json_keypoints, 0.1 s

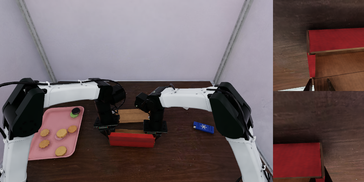R 250 -82 33, -12 3 -99, -4 -100 -2, 8. L 239 110 71, -26 -14 -96, 0 -99 14, 22. Camera -161 -2 665, 77 0 -64, 0 -100 0
{"right": {"points": [264.2, -85.6, 152.1, 250.4, -68.0, 33.4, 249.2, -96.1, 32.7]}, "left": {"points": [269.6, 126.7, 186.1, 238.7, 89.6, 74.3, 238.8, 130.8, 68.4]}}

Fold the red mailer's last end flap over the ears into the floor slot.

{"right": {"points": [263.7, -86.8, 150.8, 247.5, -74.1, 32.2, 246.3, -94.0, 31.9]}, "left": {"points": [226.2, 124.2, 204.5, 192.6, 80.0, 96.0, 192.3, 121.5, 87.5]}}
